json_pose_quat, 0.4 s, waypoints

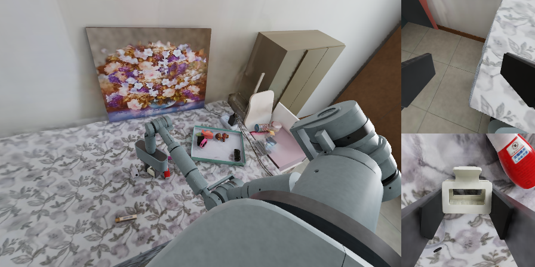R 514 -321 21, -1 0 -100, -98 -20 1, 51. L 526 399 109, 69 0 -73, 0 -100 0, 88. Base. Head -48 52. Camera 106 -43 862, 37 -56 -74, -72 -67 15
{"right": {"position": [0.514, -0.321, 0.021], "rotation": [0.001, 0.776, -0.631, -0.004], "gripper": 0.051}, "left": {"position": [0.526, 0.399, 0.109], "rotation": [0.001, -0.929, 0.002, -0.369], "gripper": 0.088}, "base": [0.000, 0.000, 0.000], "head": [-0.837, 0.906]}

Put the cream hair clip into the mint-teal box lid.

{"right": {"position": [0.514, -0.321, 0.071], "rotation": [0.000, 0.775, -0.632, -0.004], "gripper": 0.046}, "left": {"rotation": [0.001, -0.929, 0.005, -0.369]}, "head": [-0.836, 0.906]}
